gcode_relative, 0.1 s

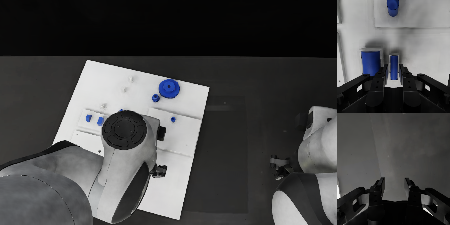R 357 -264 158, 0 0 -100, -25 -97 0, 36. L 396 65 41, 0 0 -100, -26 -97 0, 21. Camera 236 -2 822, 38 -1 -93, -1 -100 0

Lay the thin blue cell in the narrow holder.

T1 G91 G1 X0.0 Y0.0 Z0.0 A0.0 B0.0 C0.0 S35.9
T2 G91 G1 X-0.1 Y0.1 Z8.6 A0.0 B-0.1 C-0.1 S28.1
